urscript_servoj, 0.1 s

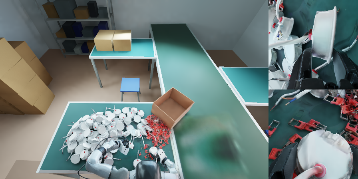R joints 20 -23 8 -40 9 32 27, 207 -79 40, 67 59 -45, 65 -76 -2, 62. L joints -97 95 -120 -17 -4 -22 -17, 246 139 71, 30 -54 -78, -67 46 -58, 24. Camera -41 54 1085, 65 4 -76, 4 -100 -1
servoj([0.3408, -0.4021, 0.1419, -0.7059, 0.1619, 0.5622, 0.4699]) # right
rq_move(56) # right
servoj([-1.6898, 1.6537, -2.0933, -0.3015, -0.0759, -0.3789, -0.2900]) # left
rq_move(178) # left

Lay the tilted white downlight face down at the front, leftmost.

servoj([0.4098, -0.4278, 0.0944, -0.6996, 0.1793, 0.4850, 0.5074]) # right
rq_move(95) # right
servoj([-1.6024, 1.7475, -2.1377, -0.4390, 0.0804, -0.3113, -0.0624]) # left
rq_move(220) # left
